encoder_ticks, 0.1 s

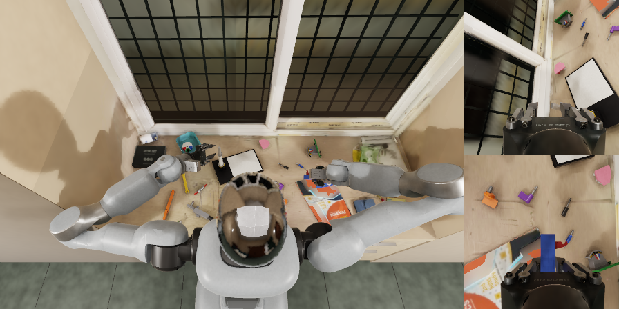R joints 74 32 -149 121 38 -23 -11, 403 -345 137, 38 6 -92, 92 -6 38, 24. L joints 35 -13 14 -130 -10 27 26, 473 130 286, 64 -51 -57, -69 -5 -72, 39. Camera -151 26 1309, 50 2 -86, 0 -100 -2
2891,2407,355,3420,2481,1782,1922,24,2449,1906,2210,568,1929,2352,2342,39

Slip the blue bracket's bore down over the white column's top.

2874,2449,368,3453,2419,1774,1950,0,2474,1907,2247,538,2045,2339,2289,38
